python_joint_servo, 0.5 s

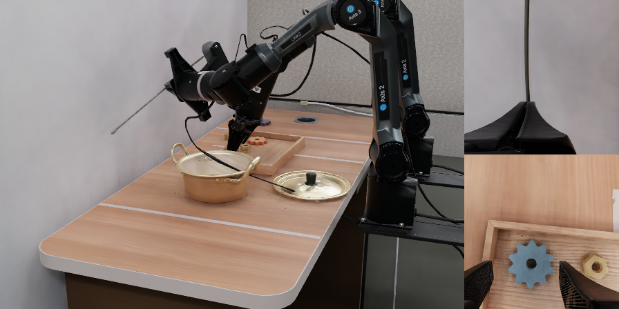R joints 18 104 -63 -12 34 28, 380 -23 55, 39 2 -92, 7 -100 0, 64. L joints 15 100 -56 69 -54 17, 466 128 216, 84 -52 -15, -34 -29 -90, 3. Camera -157 1268 484, 37 -87 -31, -92 -39 0
right.servo_j([0.307, 1.819, -1.106, -0.216, 0.601, 0.491])
right.gripper.move(0.064)
left.servo_j([0.258, 1.743, -0.976, 1.198, -0.939, 0.298])
left.gripper.move(0.003)

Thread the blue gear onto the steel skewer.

right.servo_j([0.303, 1.825, -1.133, -0.217, 0.624, 0.498])
right.gripper.move(0.065)
left.servo_j([0.257, 1.742, -0.977, 1.198, -0.939, 0.297])
left.gripper.move(0.000)
